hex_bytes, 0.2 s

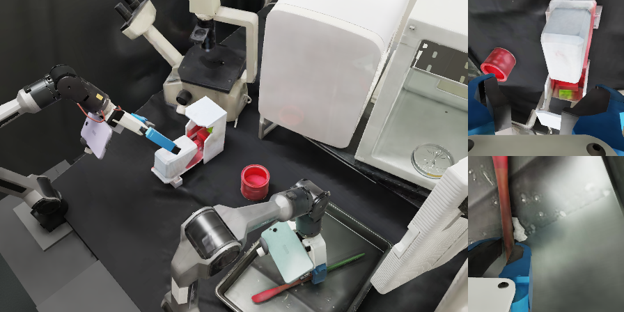R 206 1101 444, 9 99 -12, -37 15 92, 18. L -186 956 762, 56 83 9, -59 32 74, 108. Camera 1124, 0 80 59, 100 0 0

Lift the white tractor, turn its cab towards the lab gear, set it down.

800800800800800800C26800800800800800800423
